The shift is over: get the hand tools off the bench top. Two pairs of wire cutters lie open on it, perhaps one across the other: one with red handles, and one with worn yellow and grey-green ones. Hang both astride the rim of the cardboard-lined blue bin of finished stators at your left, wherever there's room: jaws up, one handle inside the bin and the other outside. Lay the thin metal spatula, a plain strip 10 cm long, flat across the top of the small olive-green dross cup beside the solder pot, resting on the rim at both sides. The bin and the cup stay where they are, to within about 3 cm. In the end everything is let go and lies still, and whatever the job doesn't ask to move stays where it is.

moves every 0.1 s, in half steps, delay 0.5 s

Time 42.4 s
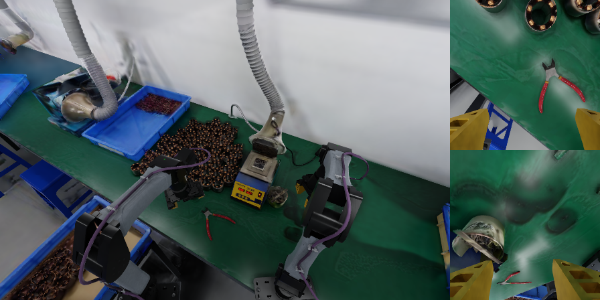C548 R571686353472596492522498402050 L462678349506599510593491536078

R601516444500552483500 L504506512503484508500
R576516458497540486500 L497502507503490508500
R559518469495530490500 L496502505502494507500
R539512483495518492500 L496502505502496507500
R528506489495510492500 L496502505502498507500
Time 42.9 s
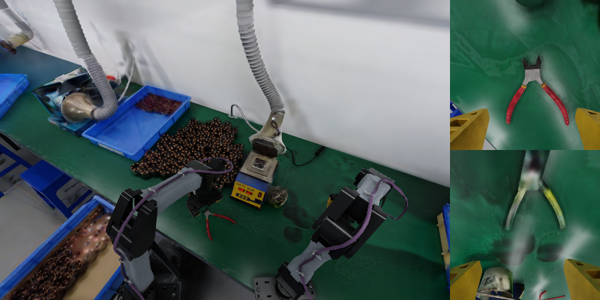C548 R597693336476597506468498405072 L478694351499600502580500561078

R520502493497506492500 L495502502500498506500
R520500493497506492500 L496502499
R520500493497506492500 L495502496
R518500492497504492500 L496500494
R517498494497504492500 L497500492
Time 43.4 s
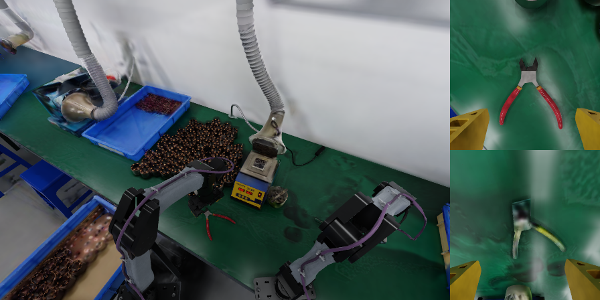C548 R608696330481598511449500414074 L479694352498600504576499565078

R512498496498502495500 L497500492
R507498498 L497500492
R504498500 L496500494
R504498500 L497500497
hold
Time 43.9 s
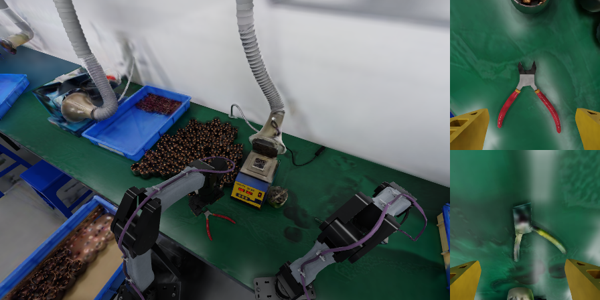C548 R609696329483598511448500415074 L479695353496600505576500565078

hold
hold
hold
hold
hold
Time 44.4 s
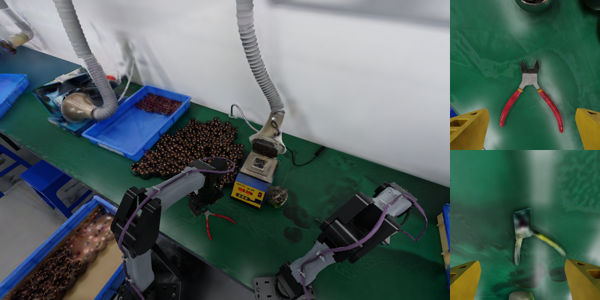C548 R610696328485598510447500415074 L478695352495600503576501565078

hold
R496524505 L499526504501500498495
R492550510500498500500 L497552507501500498495
R487572512500496500496 L495574509501498498493
R479586509 L496586509
R485572511499496502493 L499574515503498497494
R491556514500496500495 L501556520507498494500
R493540512501498498493 L501540520508498495494
R489534506500498500495 L499534515506498496495
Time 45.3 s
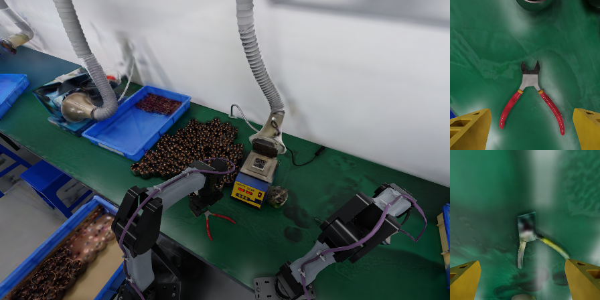C548 R611699329486598511447502415073 L478698352495600503576502565073

R484530502499500502494 L496530509506498496493
R484528502 L495530507503498497495
R483526500499500504493 L493528506503498497494
R481524499499498504495 L495526507
R481526499499498504495 L493528506
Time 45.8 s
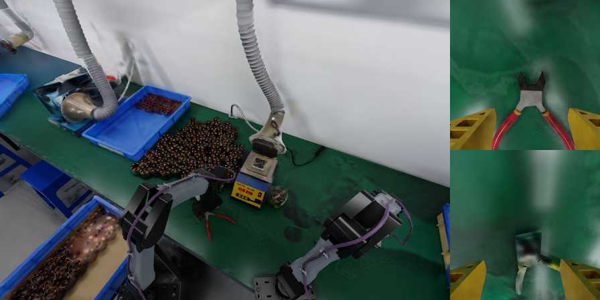C548 R610709330486598510448501415064 L478708352494600502576504565065

R479528498 L492530503
R481524499 L492526503
R479520498496498505500 L492520503
R481516499 L494516504
R479514498 L493516506
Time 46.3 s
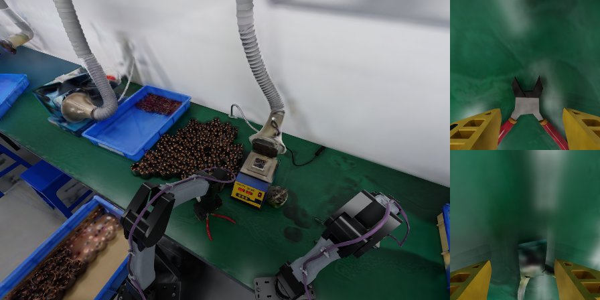C548 R611712331487599511448503415054 L478711353495600503576502565054

R481512499 L492516503
R481512499 L494516504
R484510498 L492516503
R484510496 L492514503
R486510497 L491514501
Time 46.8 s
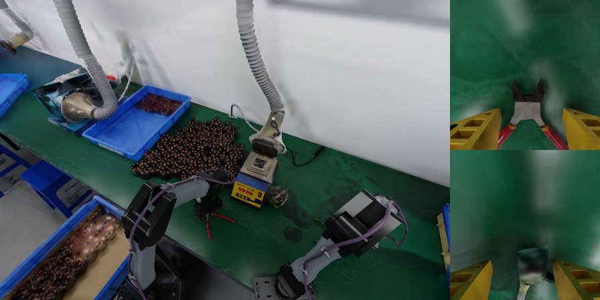C548 R611714331487599511448503415052 L478713353495600503576502565054

R486510497 L493514502
R484510496 L491514501
R486510497 L493514502
R486510497 L492514503
R486508497 L490514503
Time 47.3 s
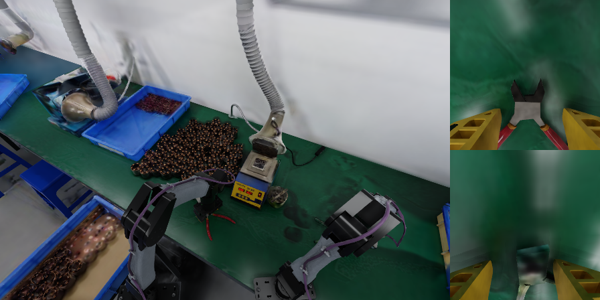C548 R610714331487599510448502415052 L478713353495600503576502566054

R486508497 L492514503
R486510497 L493514502
R486510497 L493514502
R484502496 L489504502
R485494494 L489494502
R485494494 L489494502500500500494
R485494494 L489496502502500501494
R485496494 L490496503
R485496494 L494496500
R485496494 L496496500
R485496494 L496496500
R485498494499500504494 L496498500
R485500494499500504494 L496500500
R488504498 L496504500
R494508500 L496508500
R494508500 L496508500
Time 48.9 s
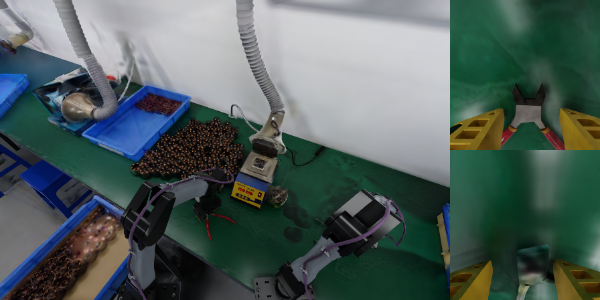C548 R610714331487599510448502415052 L478713353496600503575501566049

R494508500 L496508500
R494508500 L496508500
R494508500 L496508500
R496508500 L496508500
R496508500 L496508500
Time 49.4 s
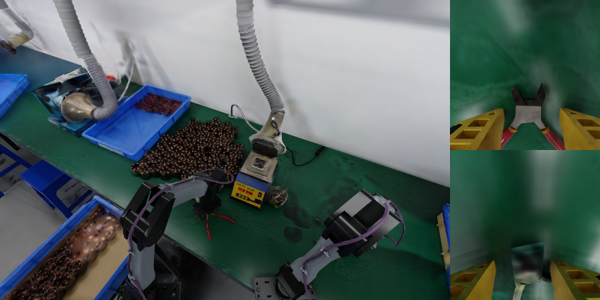C548 R609714330487599509448501414046 L478713353496600504576501565049

R496506500 L496508500
R496506500 L496508500
R496506500 L496506500
R496506500 L496508500
R496508499 L496508500
R496506499 L496506500
R496506500 L496506500
R496506500501500503460 L496506500499498502460
R496506499501500503460 L496506500499498502460
R501500503501500503475 L496508499497498501471
R502500501499500502476 L497506497497498501476
R502500501499500502476 L497506497497498501476
L497506497497498501476
L497506497
L497506497
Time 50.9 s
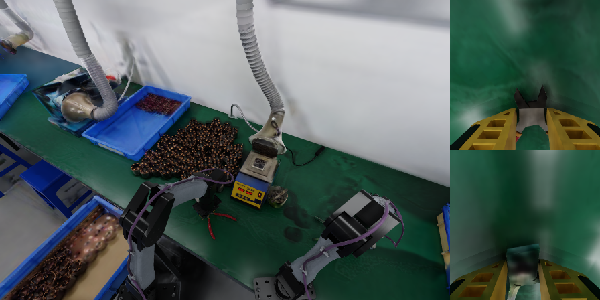C548 R608714330486599509448501414025 L477713353496600504576500565024

L497506497
L497506497
L497506497
L497506497
L497506497
L497506497
L497506497
L497506497
L497506497
L497506497
L497506497
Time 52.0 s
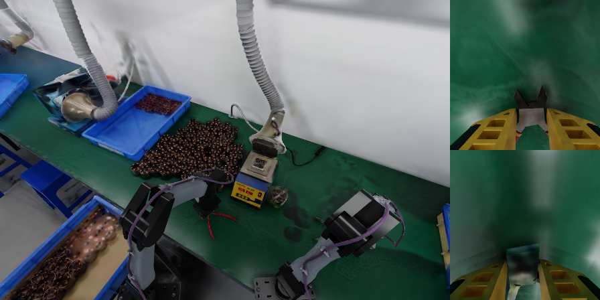C548 R608714330485598509448500414025 L477713353496600504576500565024

R502472501 L495476496
R502444501 L493446497
R482410508507490498490 L455416495493508495490
R465384519513480494490 L418384496492518488490
R421390534523458492490 L383368498494526476490
R388404551531438493490 L369374490494534470490
R363432550536426495490 L361404477498538467490
R350458539537420499490 L364432465498540467490
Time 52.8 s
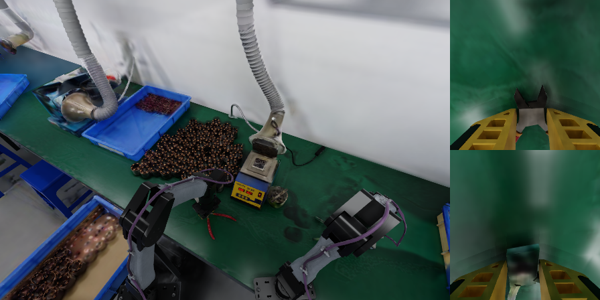C548 R608712330482598507448497414025 L476712353495600503576502565024

R353466525539420500490 L366452464507540466490
R358464523541418499490 L369458473515540465490
R364464519546418498490 L372462481529540468490
R366466515545418500490 L374464488537540471490
R370470508546418503490 L377462496547542479490
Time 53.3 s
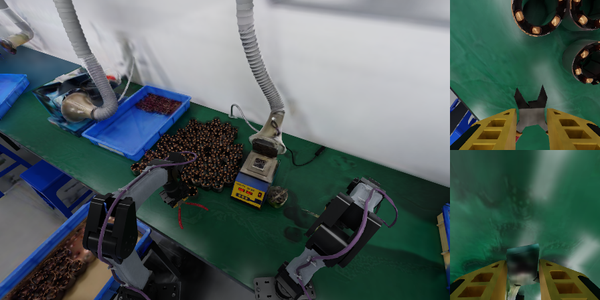C548 R593698336482598512473507404025 L450695357504600504578494562024

R373470507546418503490 L375458508554544487490
R376472504545416505490 L372456521560548495490
R379472503545416506490 L362452535563552503490
R382474502545418511490 L358448540567556511490
R382474500544418513490 L356444539568556518490
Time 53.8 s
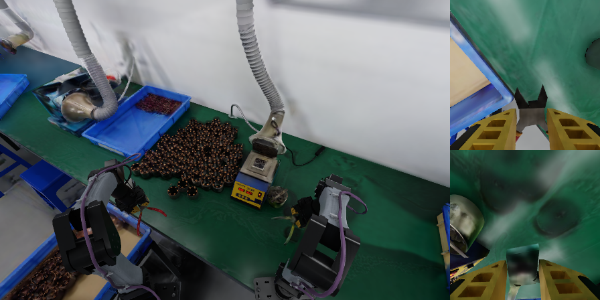C548 R562695338470594516524523406025 L413692351519598509581480555024

R384474500546418515490 L357442537568558524490
R385472505547418518490 L360442534566558530490
R384472507550418521490 L363440533562560533490
R381470508548418525490 L366438530560558534490
R377470508547420529490 L376458532557560535490
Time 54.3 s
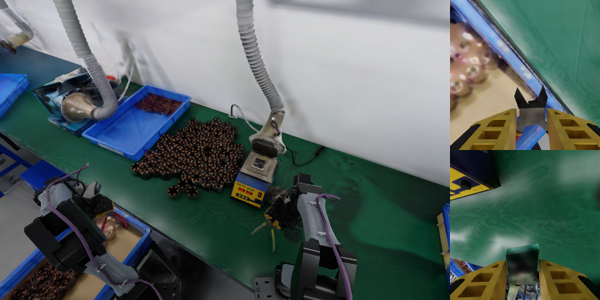C548 R535692335457589510570541441025 L377690347523592532590467530024

R374470510545420532490 L386480533555560536490
R367462511548420538490 L441522537546552526490
R361454517550420543490 L487552544537544516490
R353448514548420548490 L519546546531534510490
R348448510546420552490 L514532546529524509490
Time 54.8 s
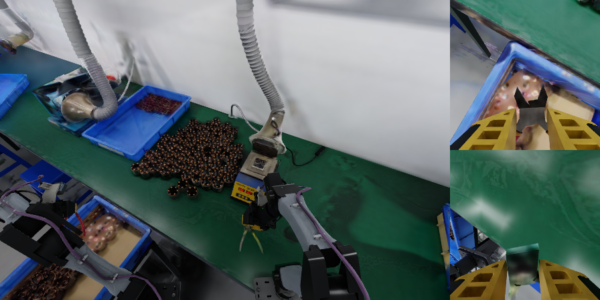C548 R513690329447585495585553491025 L342686347515584553599485495024

R341446501545422556490 L508508546527518508490
R337444495544422560490 L504488545524512505490
R330440490540422564490 L505478543523510502490
R326438489536424567490 L510478540520508499490
R323436488533428570490 L514478537519508496490
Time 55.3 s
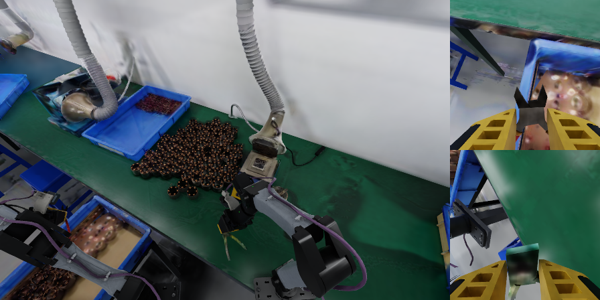C548 R493690324443579477571561534025 L330697347517578560596500472024

R322434483532430572490 L514478537519508496490
R322434485530434574490 L513480533517508496490
R322432485525438574490 L507482526514506497490
R322436485521442573490 L501482515509502499490
R324438484518444571490 L497482507506500500490
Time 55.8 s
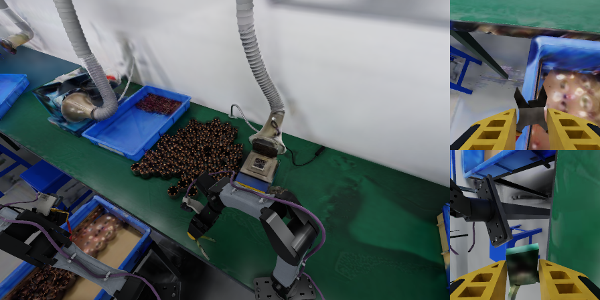C548 R462688318443570456525566571025 L329701348516576562595506468024

R337462478515448568490 L497488503
R352486473512450564490 L498490499
R402524471506460552490 L499494497
R440548473503468542490 L499498497
R474536479502478535490
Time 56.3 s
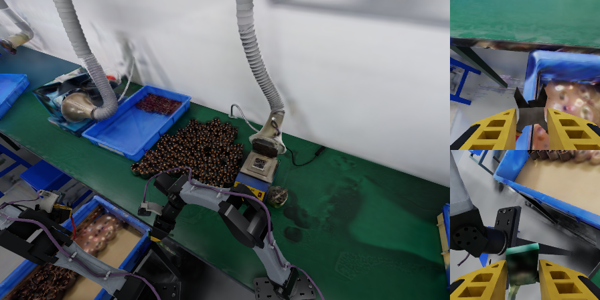C548 R428684316443558442476556580025 L331699353520572567594506465024

R476520491504486534490 L499498497
R477518498506490528490 L500498496
R482514497504492523490
R484496498503494520490
R484482496503494520490
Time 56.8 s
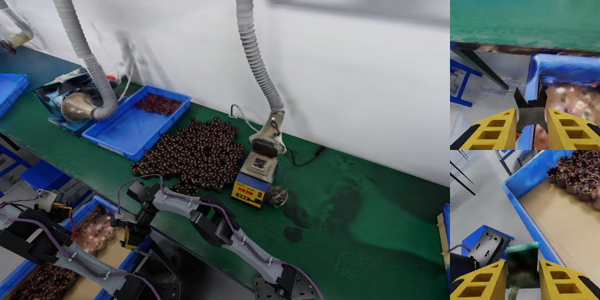C548 R407692312447549431447544572025 L331698353520571568594507465024

R484478496503494520490
R484478496503494520490
R486478497501494520490
R488480498501496515490
R492484499500498511490
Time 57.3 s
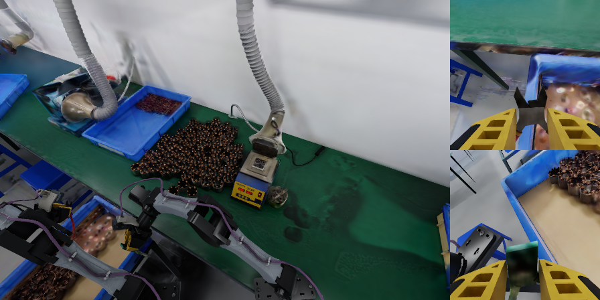C548 R406698311447546429442540571025 L331698353520571568594507465024

R494488500502498507490
R497492501
R497492501
R497492501
R497492501
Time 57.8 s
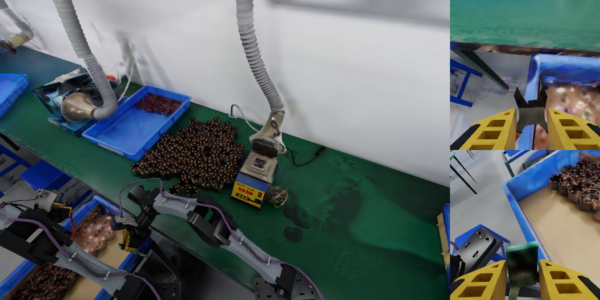C548 R404697311445544429438536570025 L331698353520571568594507465024

R499492502
R497494501
R497494501
R497494501
hold
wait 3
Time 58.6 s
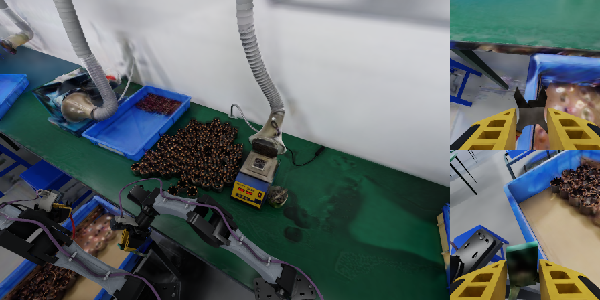C548 R404696311445542428437535569025 L331698353520571568594506465024

R493522497497502501490 L501506503510502495490
R486542492 L502514507521502491490
R478570490497504503490 L504526512539504483490
R477596487493504502490 L505542515554504476490
R484602492492504499490 L501564513559504474490
R490592498494502498490 L499582513559504474490
R497566503 L501582513548504482490
R499546504 L501572513536504490490
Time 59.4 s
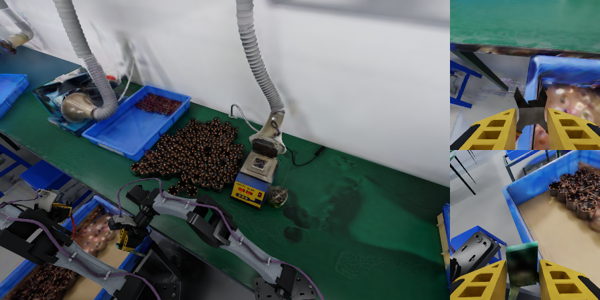C548 R402696310443542429436532570025 L331698354521569570593506465024

R499530504 L499556508525502497490
R500524504 L499552504518500498490
R503526503 L499548502514500497490
R504526501 L503544499510500495490
R504526501 L503540499508500495490
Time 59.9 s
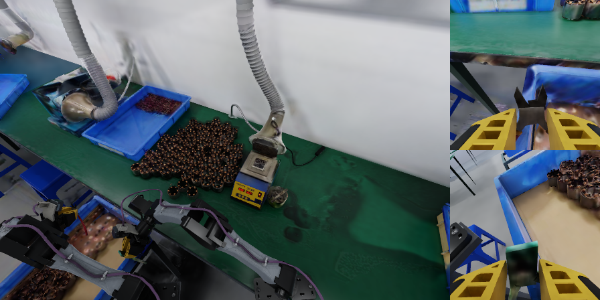C548 R400709309443541428436534569025 L332706355530546583594502465024

R504526501 L503538497508500495490
R506524500 L503538497508500495490
R506522502 L505538498507500492490
R503518503 L506534496505500493490
R501516503 L507528494501500492490
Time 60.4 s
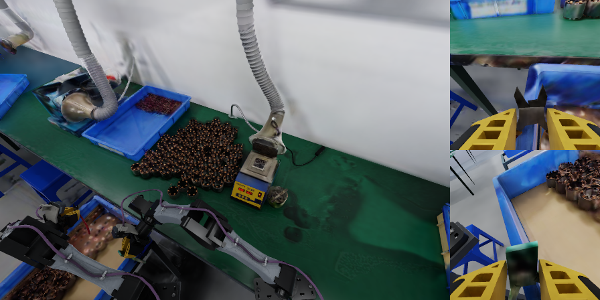C548 R399710309443540429436532570025 L332710356530540586593506465024

R501516503 L508522495497500492490
R501516503 L508520495494500493490
R501516503 L508520495492498493490
R501516503 L510520495490498494490
R501514503 L508520495490498494490
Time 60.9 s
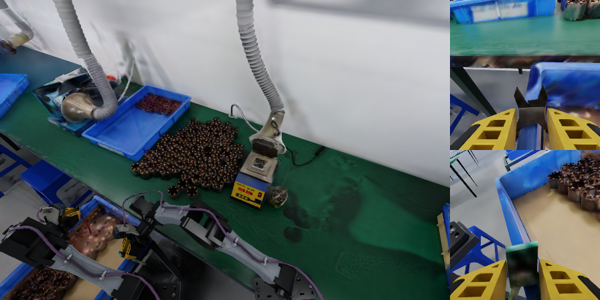C548 R399711308443538427435533568025 L331712357530535589593509465024

R501514503 L510518495488498491490
R501514503 L510516495488498491490
R501514503 L510516495488498491490
R502514501 L510516495488500491490
R502512501 L511516494488500491490
